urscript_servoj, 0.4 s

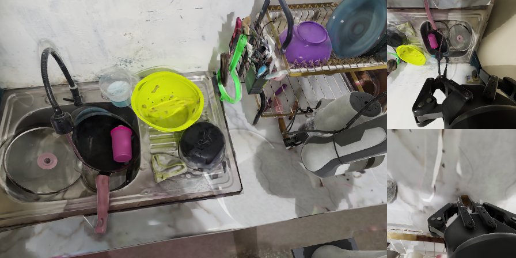R joints -8 10 5 -162 -5 180 -7, 394 -391 21, 13 2 -99, -13 99 0, 21. L joints 1 -64 9 -161 2 127 5, 350 434 400, 49 -3 -87, 1 100 -3, 87. Camera 127 58 794, 43 -14 -89, -17 -98 7
servoj([-0.1369, 0.1752, 0.0803, -2.8272, -0.0911, 3.1435, -0.1221]) # right
rq_move(194) # right
servoj([0.0241, -1.1113, 0.1490, -2.8127, 0.0365, 2.2170, 0.0929]) # left
rq_move(0) # left

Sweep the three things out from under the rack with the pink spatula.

servoj([-0.1020, 0.2281, 0.0459, -2.7672, -0.0915, 3.1825, -0.1215]) # right
rq_move(255) # right
